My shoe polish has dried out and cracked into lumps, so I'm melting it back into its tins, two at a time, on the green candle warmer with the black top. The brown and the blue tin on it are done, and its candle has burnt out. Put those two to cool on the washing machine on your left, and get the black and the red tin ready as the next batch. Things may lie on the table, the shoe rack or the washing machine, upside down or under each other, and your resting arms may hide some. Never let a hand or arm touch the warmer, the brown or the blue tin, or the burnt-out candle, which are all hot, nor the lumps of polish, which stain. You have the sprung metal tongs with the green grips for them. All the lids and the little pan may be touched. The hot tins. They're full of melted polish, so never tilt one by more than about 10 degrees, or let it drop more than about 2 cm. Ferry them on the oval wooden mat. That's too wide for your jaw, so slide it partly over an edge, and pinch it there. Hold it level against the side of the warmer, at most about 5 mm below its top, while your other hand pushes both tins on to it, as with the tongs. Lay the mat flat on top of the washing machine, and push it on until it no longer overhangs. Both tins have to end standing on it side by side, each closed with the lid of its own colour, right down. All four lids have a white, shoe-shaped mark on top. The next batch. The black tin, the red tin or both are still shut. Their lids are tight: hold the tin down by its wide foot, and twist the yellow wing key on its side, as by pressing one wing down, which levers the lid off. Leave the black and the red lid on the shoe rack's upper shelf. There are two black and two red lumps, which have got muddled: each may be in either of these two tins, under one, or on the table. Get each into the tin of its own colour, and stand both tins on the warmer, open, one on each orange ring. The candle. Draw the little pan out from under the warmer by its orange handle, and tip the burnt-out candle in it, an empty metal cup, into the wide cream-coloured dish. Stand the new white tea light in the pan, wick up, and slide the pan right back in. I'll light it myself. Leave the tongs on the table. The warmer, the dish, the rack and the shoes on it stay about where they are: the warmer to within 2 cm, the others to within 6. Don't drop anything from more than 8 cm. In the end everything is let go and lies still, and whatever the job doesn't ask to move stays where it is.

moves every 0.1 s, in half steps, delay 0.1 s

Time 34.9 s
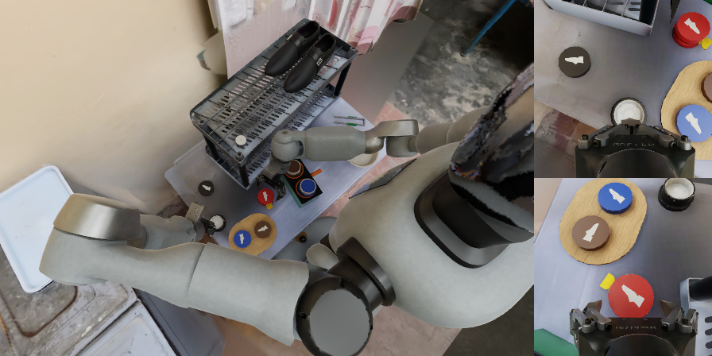C569 R501763333480593470418501557088e605677354 L451750304513595530591500459000e440588267

R498514493
R499516492
R502510494500498500470
R503506497501498498470
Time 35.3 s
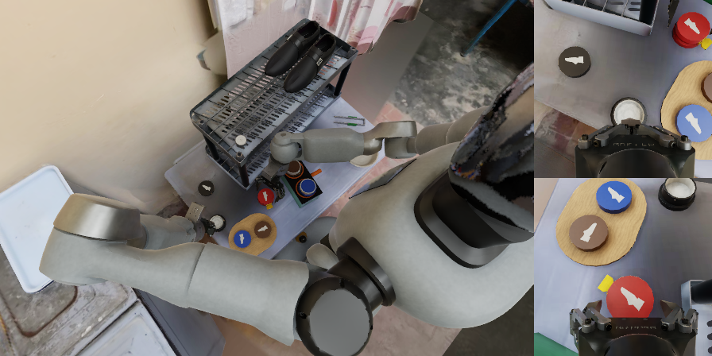C569 R500765332480593470418500557080e604678354 L451750304513595530591500459000e440588267

R503502500501500498479
R503502500500500500488
R503502500500500500488
R503502500500500500488
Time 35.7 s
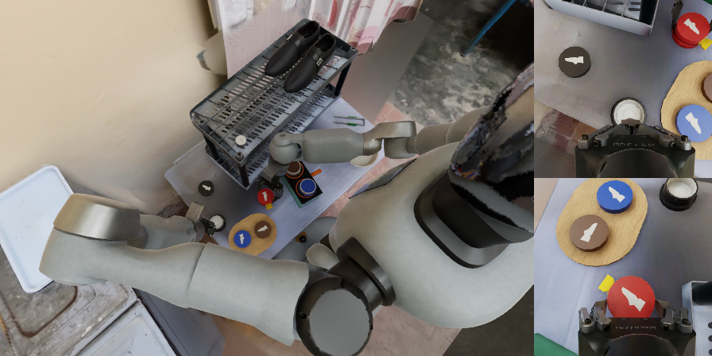C569 R500765332480593470418500557071e604678353 L451750304513595530591500459000e441588270

R503502500
R503502500
R503502500
R503502500
R503502500
R503502500
R503502500
R503502500
R503502500
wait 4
L524502513501506498500e505502518
L588504542507520498500e520508562
L669504565512536495500e538514611
L725500559512542489500e555522631
L720496531509536487500e562524618
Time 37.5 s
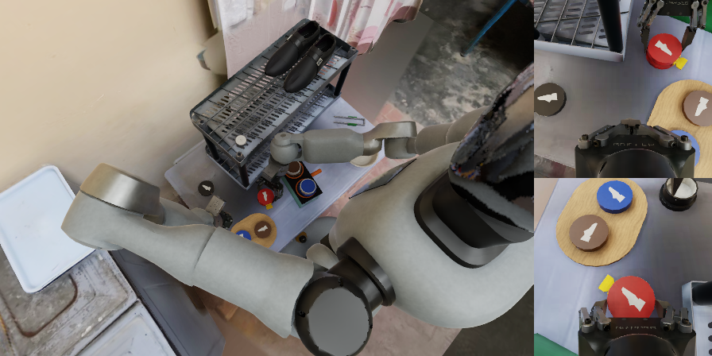C569 R500765332480593470418500557071e604678353 L478750315522592533581502441000e446590283

L658494508505524488500e546518578
L569498494502510494500e520510531
L514500499
hold
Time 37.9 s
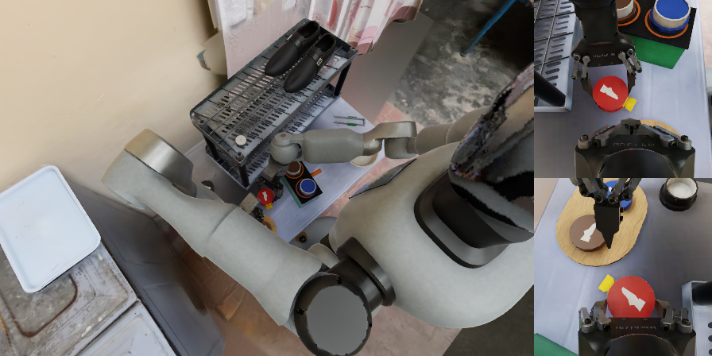C569 R500765332480593470418500557071e604678353 L498750316530590533574500433000e453593295

hold
hold
L508508507
L512516513
L513520519
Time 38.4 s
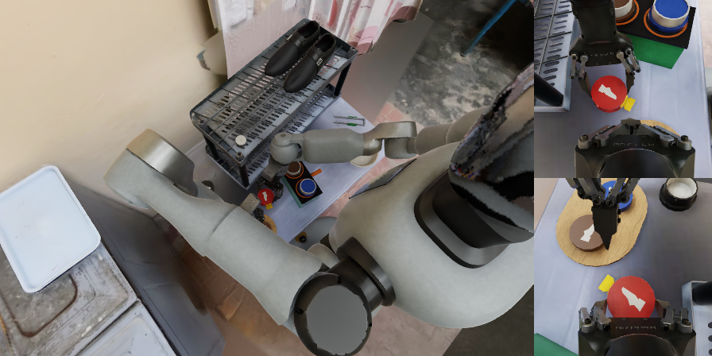C569 R500765332480593470418500557071e604678353 L499751316530590533574499433000e453594296

L508520521
L507518519e495522496
L507516517e494518492
L504516511
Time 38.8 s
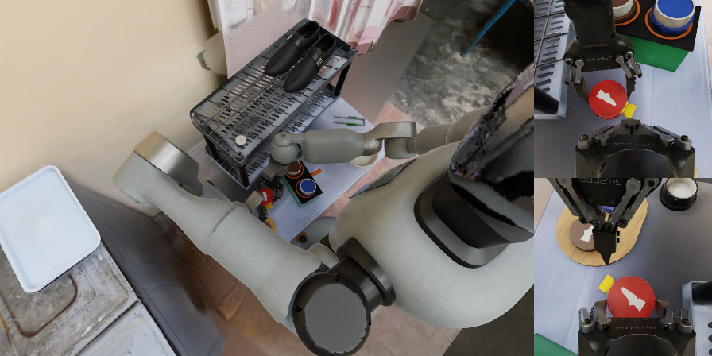C569 R500765332480593470418500557071e604678353 L501755319530590533574500433000e454598297

L502516510
L501516508
L502516507
L500514506
